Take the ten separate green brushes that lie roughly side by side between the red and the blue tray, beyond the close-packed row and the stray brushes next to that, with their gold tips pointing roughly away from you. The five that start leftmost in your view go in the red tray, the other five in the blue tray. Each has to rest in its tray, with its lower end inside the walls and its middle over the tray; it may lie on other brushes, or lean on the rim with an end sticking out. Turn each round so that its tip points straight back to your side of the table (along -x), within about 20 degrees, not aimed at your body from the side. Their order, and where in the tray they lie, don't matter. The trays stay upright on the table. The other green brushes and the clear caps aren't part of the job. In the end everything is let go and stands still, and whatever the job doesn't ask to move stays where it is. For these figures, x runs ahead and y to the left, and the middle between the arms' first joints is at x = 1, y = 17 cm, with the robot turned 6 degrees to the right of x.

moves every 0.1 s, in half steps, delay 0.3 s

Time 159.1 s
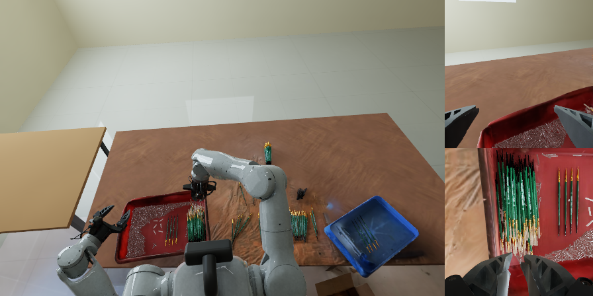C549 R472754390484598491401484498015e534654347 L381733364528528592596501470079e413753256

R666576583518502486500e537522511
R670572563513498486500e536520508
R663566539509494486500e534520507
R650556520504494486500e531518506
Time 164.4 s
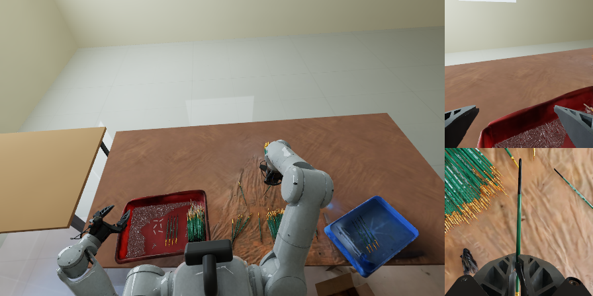C549 R559745401504600508423499564004e557636330 L381733364528528592596501470079e413753256

R670516496516584512497e568518483
R704524475517596510497e578524480
R726536443514606509497e583530475
R735550405510610507497e583536470
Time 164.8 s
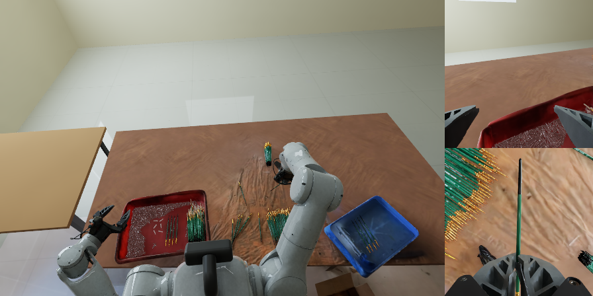C549 R586747402502599517464485592004e567639327 L381733364528528592596501470079e413753256

R728560369505610503497e580540467
R707568339499608502497e574542464
R675568322496600500497e568544464
R641564319492586498497e556542465
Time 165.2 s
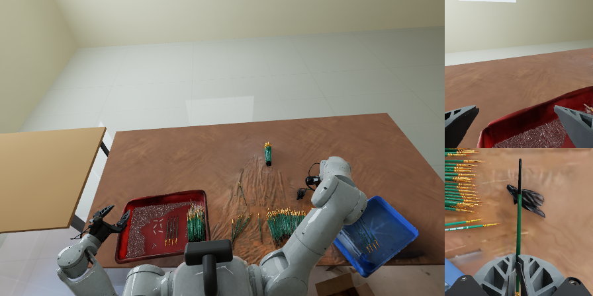C549 R626756386511598519532479592004e581645323 L381733364528528592596501470079e413753256

R601556338491570500497e545536470
R569542373494554499497e533528478
R538524420496532500497e518516484
R515508469498512499497e508506493
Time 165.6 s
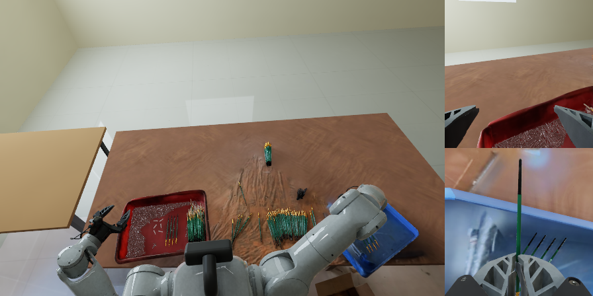C549 R656770348519598503583482553004e592653316 L381733364528528592596501470079e413753256

R504500495
hold
hold
hold
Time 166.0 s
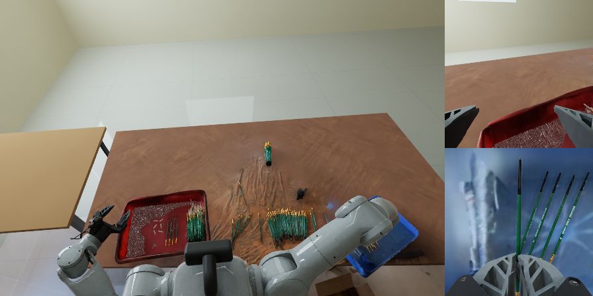C549 R659772341519598500588483545004e595656314 L381733364528528592596501470079e413753256

hold
R502510501500516500497
R502522501500532500497
R499530502500538500497
R500530500500540500497
R499530502500522500497
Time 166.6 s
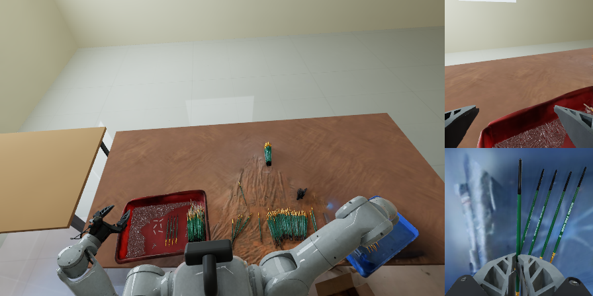C549 R659774341519598498592483534004e596657314 L381733364528528592596501470079e413753256

R499530502
R501530498
R502528496
R501520498
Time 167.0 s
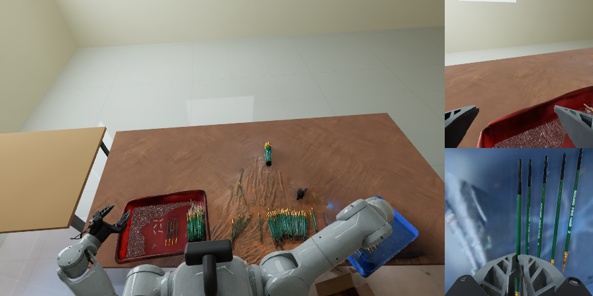C549 R659779342519598495597483518004e599662315 L381733364528528592596501470079e413753256

R501512498
R503506499500500500514
R501504498500500500513
R500502500500500500510
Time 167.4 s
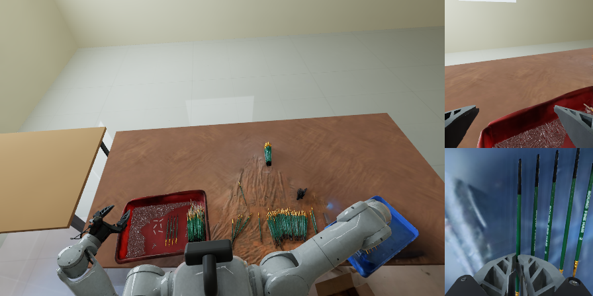C549 R659783342518598495597483518004e600665315 L381733364528528592596501470079e413753256

hold
hold
hold
R501474498
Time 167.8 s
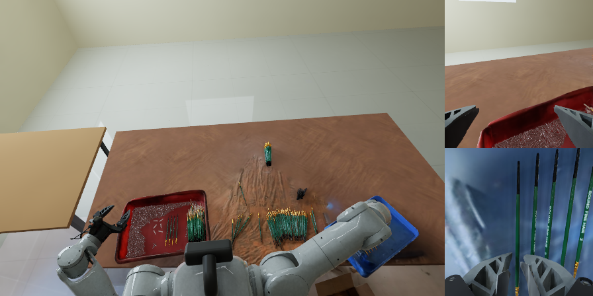C549 R659784342518598495597483518015e600665315 L381733364528528592596501470079e413753256

R500448500
R496430509
R485430513
R472432518
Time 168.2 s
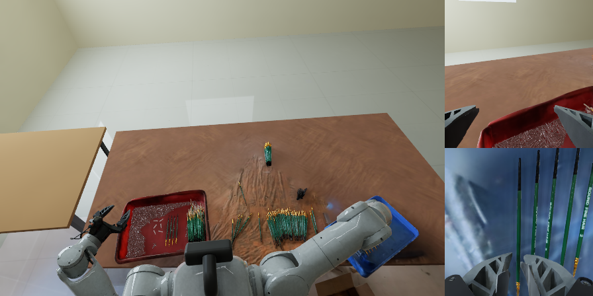C549 R659779341518598494597483518015e598662315 L381733364528528592596501470079e413753256

R464432520
R477456516
R495482506
hold
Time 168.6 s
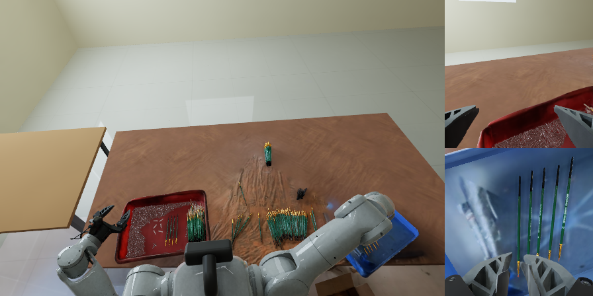C549 R654766344518598494597483518015e594653315 L381733364528528592596501470079e413753256

hold
hold
hold
R497498512e496498503
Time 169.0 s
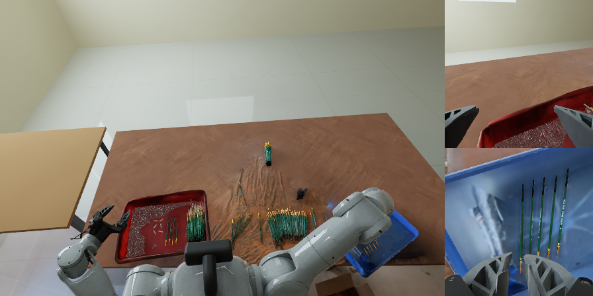C549 R653764345519598495597483518015e591650315 L381733364528528592596501470079e413753256

R489496541506498496500e493498510
R477490586514496493500e483494521
R455486623519494493500e474494532
R433486650523492493500e467496542
R406490670525492494500e459498549
R375496675523492498500e454502556
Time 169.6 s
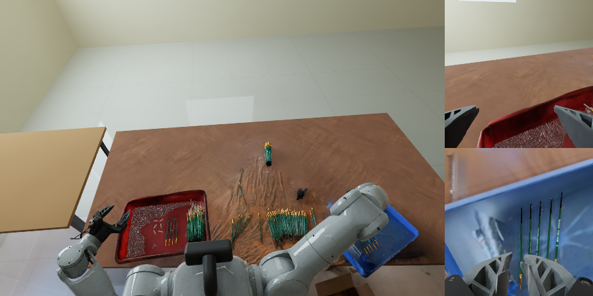C549 R649762359522598503596478517015e588649319 L381733364528528592596501470079e413753256

R341504673521490501500e448506559
R312516659519490507500e442512561
R284528634513492510500e440518562
R265540603507492514500e439524559
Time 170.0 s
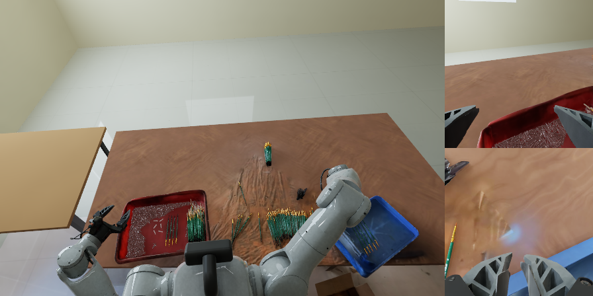C549 R626760394524595522595472516015e580649328 L381733364528528592596501470079e413753256

R251550572502490519500e436528556
R252554538496492518500e438532551
R261556504490492517500e441534545
R277552481487492518500e446534539
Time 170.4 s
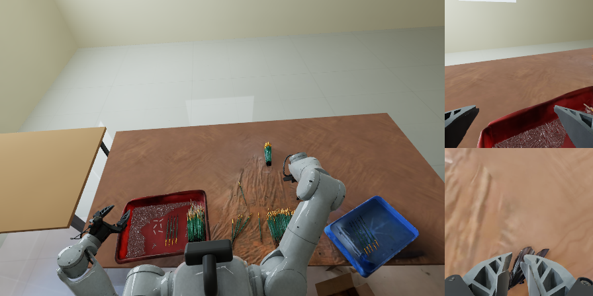C549 R581766417514594530597481517015e568653339 L381733364528528592596501470079e413753256

R305546463485494517500e452532531
R341536458486494516500e460526523
R381526461489494510500e470522517
R431516474491496505500e484514510
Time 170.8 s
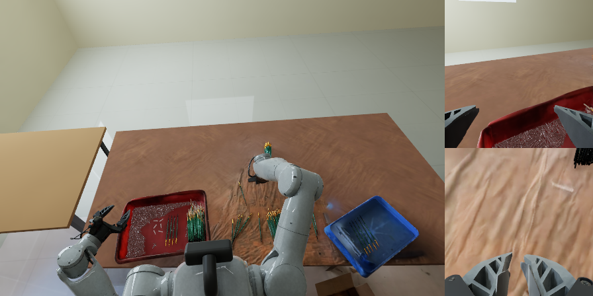C549 R538776415501597523598494521015e558659347 L381733364528528592596501470079e413753256

R470508488e494508504
R495502497
hold
hold
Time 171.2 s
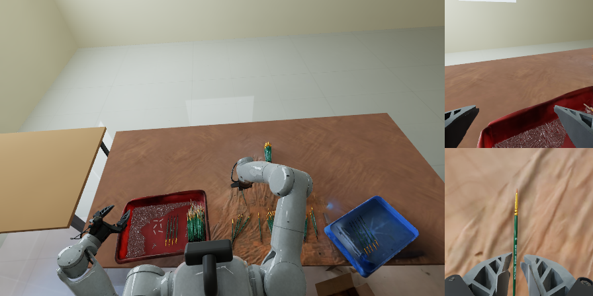C549 R522779410496599517597500524015e553662349 L381733364528528592596501470079e413753256

hold
R497508505
R495516511
R495520511
R494522508
R496522505
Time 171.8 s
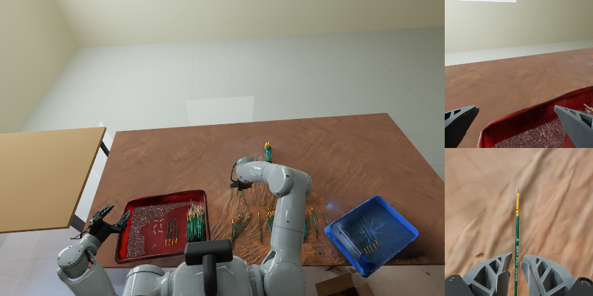C549 R522780411496598517597500523015e553663350 L381733364528528592596501470079e413753256

R496522503
R499518502e506518505
R499516502e507516503
R500512500
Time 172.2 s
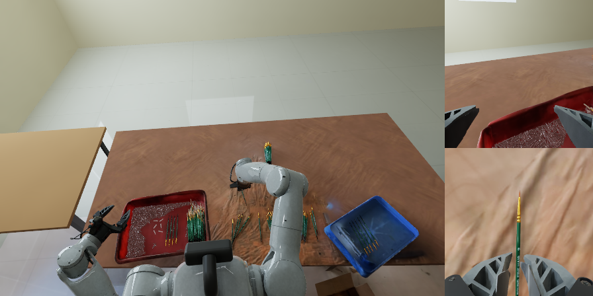C549 R521784412496599516597500523015e551666351 L381733364528528592596501470079e413753256

R500508500
R501506503
R501506503
R499504502502500501485
